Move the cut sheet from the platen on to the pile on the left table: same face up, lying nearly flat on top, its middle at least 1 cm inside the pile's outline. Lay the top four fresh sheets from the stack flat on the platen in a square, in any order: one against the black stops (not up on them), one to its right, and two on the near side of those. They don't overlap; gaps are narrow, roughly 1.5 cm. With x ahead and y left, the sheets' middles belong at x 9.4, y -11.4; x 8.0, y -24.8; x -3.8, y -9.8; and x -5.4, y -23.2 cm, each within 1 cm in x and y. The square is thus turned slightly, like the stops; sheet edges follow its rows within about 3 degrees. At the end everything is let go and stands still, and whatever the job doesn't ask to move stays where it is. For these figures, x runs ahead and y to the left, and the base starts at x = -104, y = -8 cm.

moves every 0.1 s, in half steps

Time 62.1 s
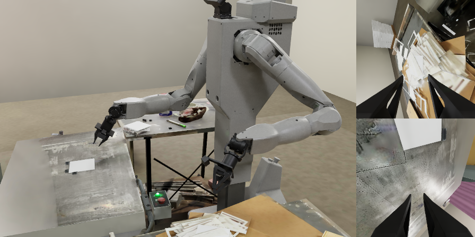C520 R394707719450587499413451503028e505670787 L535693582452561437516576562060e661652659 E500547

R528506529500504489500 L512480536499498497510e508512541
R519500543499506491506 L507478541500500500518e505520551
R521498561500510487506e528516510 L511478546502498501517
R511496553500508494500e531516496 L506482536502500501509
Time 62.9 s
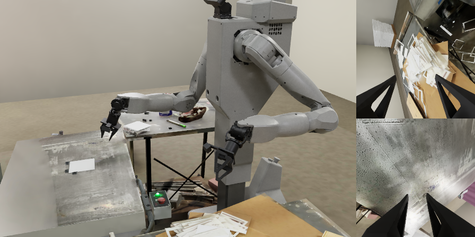C520 R401706738464593503408464513041e511674793 L538685595453562437516576563089e662656673 E500547

R519500558500508489506 Le485522531
R525504530500504489500 L501498496e480528537
R519502543501506492506 L501498496
R521498561500510487506e520510503 L501506504
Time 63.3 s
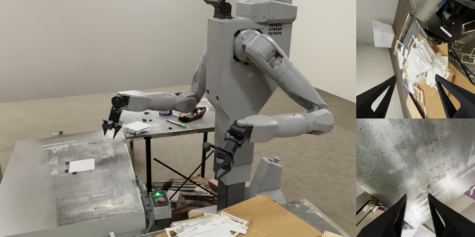C520 R405706744470595503406470516048e513675795 L537684595453561437515576563089e660659677 E500547

R513498552501508492500e523510489 L503500497e485518529
R516502544501508492506 L504498495e477526539
R531502539498506487506
R521502535499504491500 L496504505
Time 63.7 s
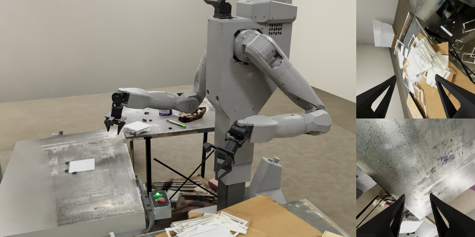C520 R408705756479598505405478523056e516676796 L537685595453561436515577563089e658661681 E500547

R514500550503508492506e517508493
R519498566502510488506e518508492 Le481520529
R518500538499506491500 Le477522534
R523502530499504491506
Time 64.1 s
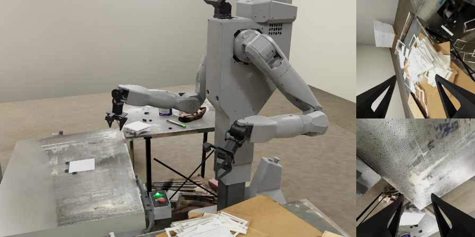C520 R410704769484598508406483529063e518677795 L537684594453561436515577562089e656663683 E500547

R525500549500508487506 L501504504
R528502540498508487500e542482294
R537506545497510484506e532466293 Le487512519
R535508532497508484506e525468330 Le487512519
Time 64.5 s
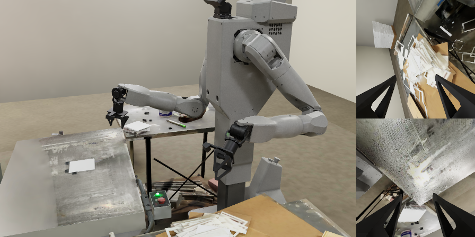C520 R411704775487599509406485532070e522676779 L537684594453561437516577562089e655664685 E500547

R533508520497506486500e517472370
R528510506497502490500e513478409
R519508490496500494500e510486448
R508502484
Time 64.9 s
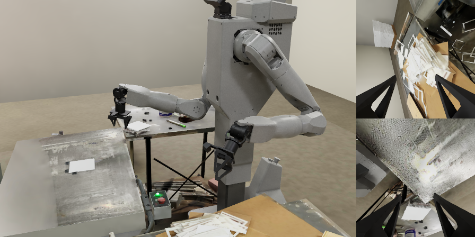C520 R415705777493599508407491534072e524673765 L537685594453561437516577562089e655665686 E500547

R500496489
R498496499
hold
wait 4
R502496524502496507518
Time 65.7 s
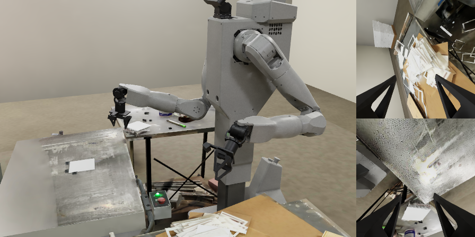C520 R414704776491599507406489533076e525674766 L537685595453561437516577562089e654665686 E500547

R507494547502492511518
R513498571503492514510e536532572
R518508579505494515500e542536590
R518508592507494515500
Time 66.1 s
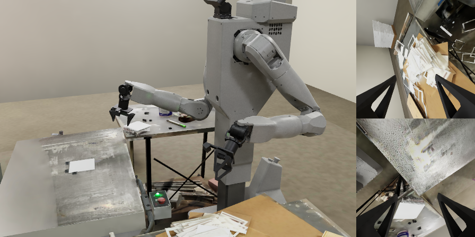C520 R415702789479598508406478528090e530678776 L537685595453561437516577562089e654665686 E500547

R518502581505492515500
R519502573505490515500e544522578
R516500567505490517500e546520585
R518504579507490515500
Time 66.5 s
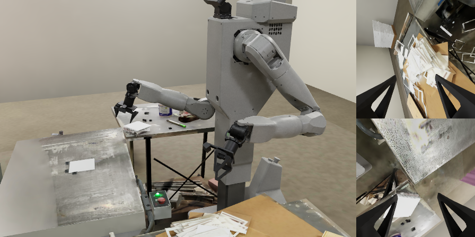C520 R416702798468595506408468522090e537682788 L537685595453561437516577562089e654665686 E500547

R518502587507492517500
R520508569505492517500
R522514563503492514500e554506568
R525522554501502492500e517502559
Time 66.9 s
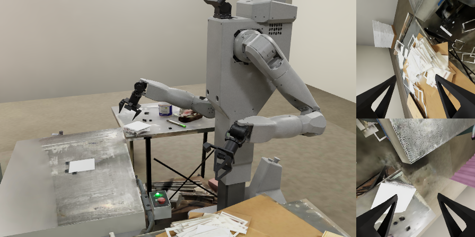C520 R420703815457590506411457517090e545684799 L537685595453561437516577562089e654665686 E500547

R525522560503514474500
R510514548499520472500
R505516538497520473500
R511526534498520470500
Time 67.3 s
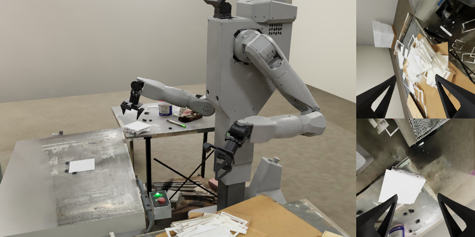C520 R424707824478597509407476528090e539683804 L537685595453561437516577562089e654665686 E500547

R514532531498520470500
R512530532497520471500
R511528529498520470500
R508524518496518471500e366432252
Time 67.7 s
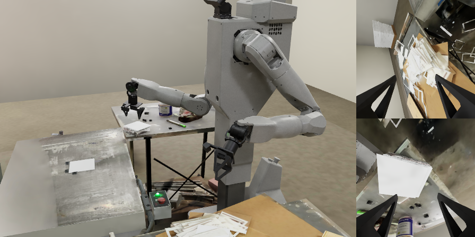C520 R426710836495599513410490541090e530680799 L537685595453561437516577562089e654665686 E500547

R516534491490520462500e345406238
R520540469488516462500e357404277
R525546466486514461500e373406316
R527548465489510466500e409428368
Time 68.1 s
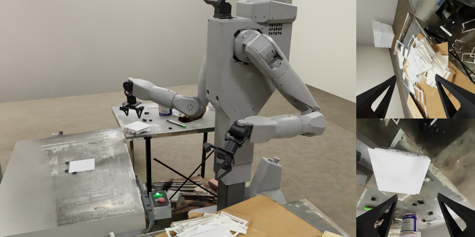C520 R427712839506599512413499549090e517674778 L537685595453561437516577562089e654665686 E500547

R522546457490504475500e444452412
R512540453490500486500e479476452
R500520466493498495500
R506514489
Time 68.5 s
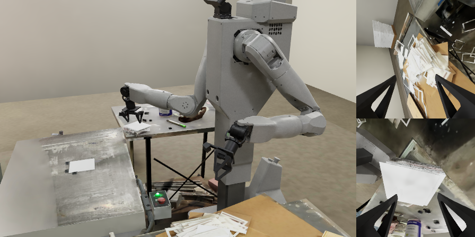C520 R429718831515599507413510549090e511669768 L537685595453561437516577562089e654665686 E500547

R510516501
R511518500
R509518499e522518521
R509512499e520516520
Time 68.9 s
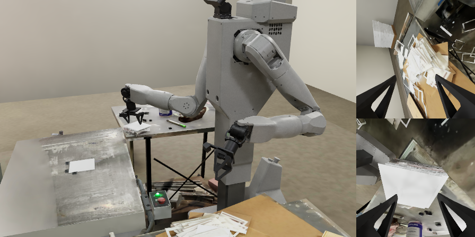C520 R429720831514599506414509550090e513670769 L537685595453561437516577562089e654665686 E500547

R512508509
R510506508
R503504503
R504504501
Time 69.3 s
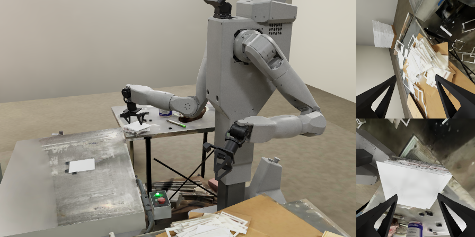C520 R431721832515599506414510550090e514671771 L537685595453561437516577562089e654665686 E500547

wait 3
R500502500
R500504500
R500504500
hold
R500502500500500500460
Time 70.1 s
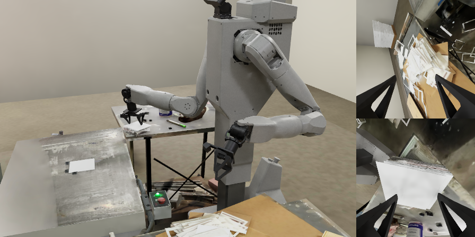C520 R431721832515599506414510550082e514671771 L537685595453561437516577562089e654665686 E500547

R500502500500500500460
R500500500500500500460
R500500500500500500466
R500500500500500500482
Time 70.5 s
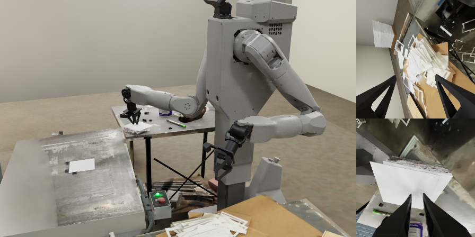C520 R431721832515599506414510550022e514671771 L537685595453561437516577562089e654665686 E500547

R500500500500500500495
hold
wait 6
R499488502500500500510
R497474503500500500510
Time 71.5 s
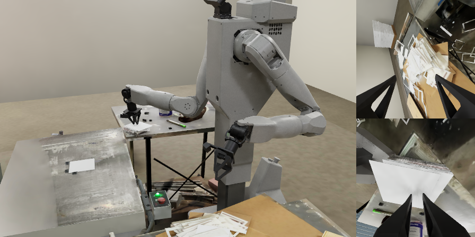C520 R431721832516599507414510550023e514671771 L537685595453561437516577562089e654665686 E500547

R496476499503502510505
R487476489505504521500
R495488485502500513500e533518508 Le501500498
R507496488503504516500e551526512
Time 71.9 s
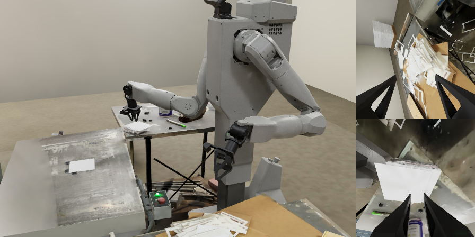C520 R428716831505599509414500552028e516671768 L537685595453561437516577562089e654665686 E500547

R511502506507504511500e544524520 Le501500498
R512492513508508518500
R502490505505504515500e538518514 Le501500498
R503494497502500507500e528518527 Le501500498
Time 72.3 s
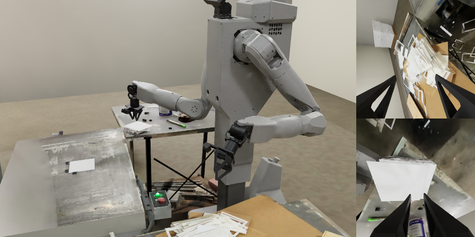C520 R430715834496599514417489555028e524675770 L537685594453561437516577562089e654665686 E500547

R510494491503502514500
R512498502504504512500e545518516 Le500500500
R513498505502504505500e535518534 Le500500500
R512498491506504513500
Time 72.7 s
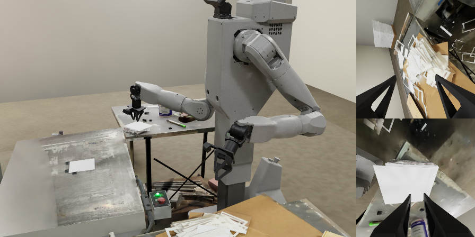C520 R431714831489598517419481556028e533679774 L537685594453561437516577562089e654665686 E500547

R508494501506504513500e546516521 Le500500500
R517496489508502518500e570518519
R514506490507500511500e558516527 Le500500500
R525506496512502515500
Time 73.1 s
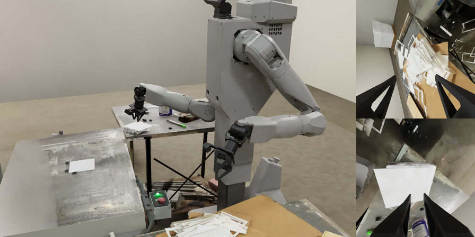C520 R432714830478595523423469556028e543681778 L537685594453561437516577562089e654665686 E500547

R513500498508502513500e553512525 Le500500500
R528500480510502519500e582510521
R523504485509500512500e564508527 Le500500500
R540512485512502515500
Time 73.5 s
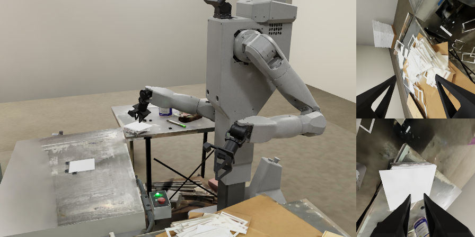C520 R435714827468590531428456553028e556683782 L537685594453561437516577562089e654665686 E500547

R527504491509502512500e561504526 Le500500500
R535502474511502517500e580500525
R525506479509500512500e559500532 Le500500500
R538510488512502513500
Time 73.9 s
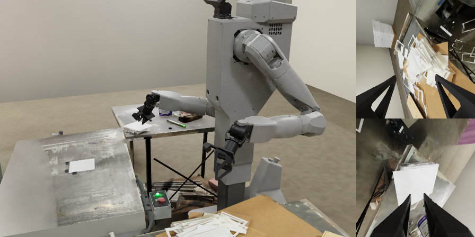C520 R440715823459583538434445550028e570683785 L537685595453561437516577562089e654665686 E500547

R542504479517504523500
R548502462519504530500e603482509
R545520459506502513500e573488535
R541518481509500510500
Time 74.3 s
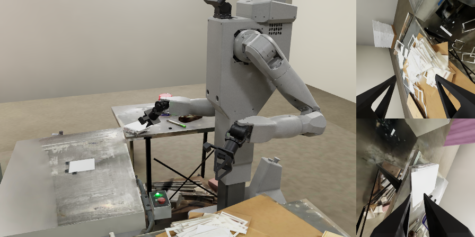C520 R447716816447572545444430545028e585680786 L537685595453561437516577562089e654665686 E500547

R531498507517504519500
R530504481511502517500
R525514471502502505500e532490512
R518510485504502508500e522494521
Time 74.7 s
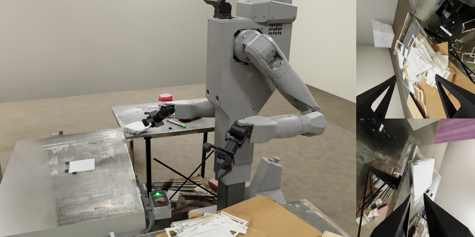C520 R451715813441562552454421541028e592678786 L537685595453561437516577562089e654665686 E500547

R508500501512500515500
R507510509509502510500
R504522501
R495514502e493504512
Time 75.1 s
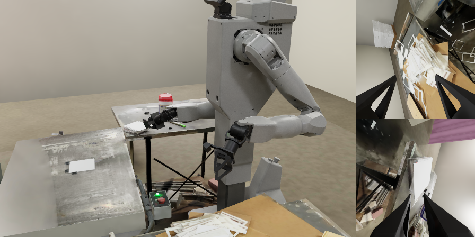C520 R453717815439556556458417536028e594677788 L537685594453561437516577562089e654665686 E500547

R488506504501500503500e492504516
R486506510
R488506504
R492502499
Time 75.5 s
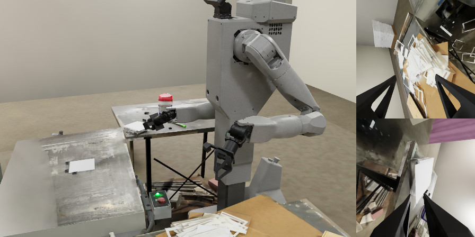C520 R451719816438555556458416536028e593678789 L537685595453561437516577562089e654665686 E500547

R494498498
R496498499
R496496499
R496498499
R496498499
R497498501
R498498499
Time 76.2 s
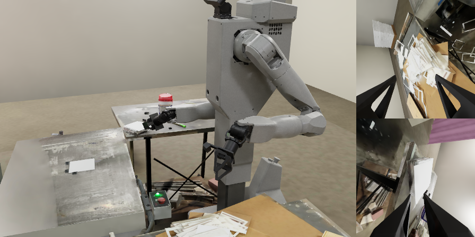C520 R451719816438555556459416536028e593678789 L537685595453561437516577562089e654665686 E500547

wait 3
R495512502506498506500
R492524505510498512500
R495534507507500509500
R495530509506502506500
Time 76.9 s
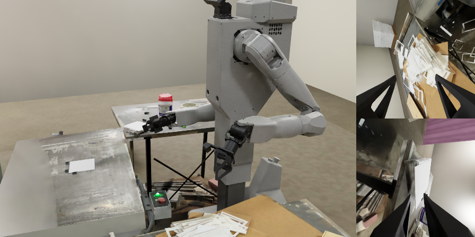C520 R449721818433545559465411529028e592678789 L537685595453561437516577562089e654665686 E500547

R485516507e484506514
R479510512e479510524
R483500517500500500493
R491494514500500500493
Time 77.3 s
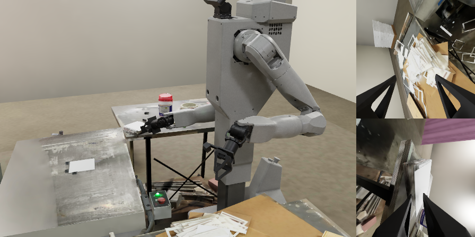C520 R446723820433545559466410529025e589679790 L537685595453561437516577562089e654665686 E500547

R497498503500500500493
R497500501
R497482503
R496464505
